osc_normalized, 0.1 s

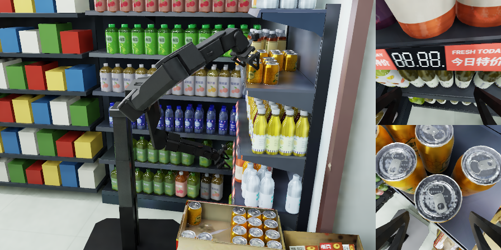R 638 -214 79, 51 34 -79, 55 -84 -1, 84. L 616 276 -644, 86 9 -51, 0 -98 -18, 99. Base. Camera 404 -1657 324, -3 94 -34, 100 3 0

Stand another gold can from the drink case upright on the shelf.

[-0.077, -0.043, 0.005, 0.004, -0.010, 0.002, -0.69, 0.000, 0.000, 0.000, 0.000, 0.000, 0.000, -0.98, 0.000, 0.000, 0.000]
